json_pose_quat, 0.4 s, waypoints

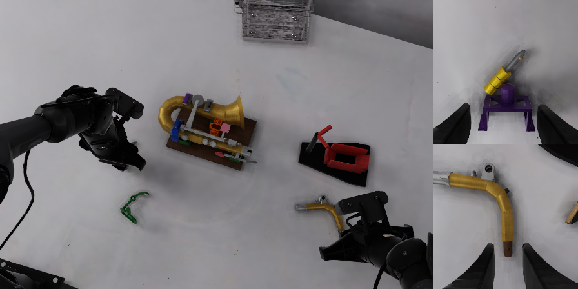R 305 -232 42, 29 24 -93, 56 -83 -4, 21. L 301 250 24, -2 0 -100, -21 -98 0, 55. Camera 91 -45 899, 32 12 -94, 34 -94 0
{"right": {"position": [0.305, -0.232, 0.042], "rotation": [0.073, -0.940, -0.283, -0.178], "gripper": 0.021}, "left": {"position": [0.301, 0.250, 0.024], "rotation": [0.002, -0.994, 0.108, 0.009], "gripper": 0.055}}

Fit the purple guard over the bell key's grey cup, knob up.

{"left": {"position": [0.306, 0.247, 0.014], "rotation": [0.001, -0.993, 0.117, 0.003], "gripper": 0.056}}
